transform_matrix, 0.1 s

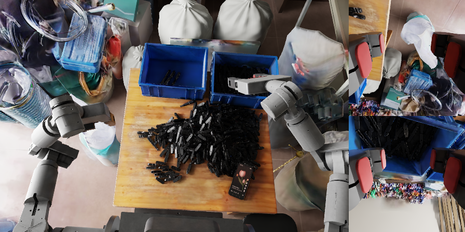R 726 -266 216, 58 12 -81, -21 98 0, 106. L 475 390 176, 24 7 -97, -24 97 1, 106. Camera 41 17 1291, 41 3 -91, 6 -100 0
right matrix: -0.787 -0.209 0.580 0.726 -0.169 0.978 0.124 -0.266 -0.593 0.000 -0.805 0.216; gripper: 0.106
left matrix: -0.940 -0.243 0.240 0.475 -0.232 0.970 0.073 0.390 -0.250 0.013 -0.968 0.176; gripper: 0.106

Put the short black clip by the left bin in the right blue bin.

left matrix: -0.941 -0.241 0.239 0.473 -0.230 0.970 0.072 0.392 -0.249 0.013 -0.968 0.175
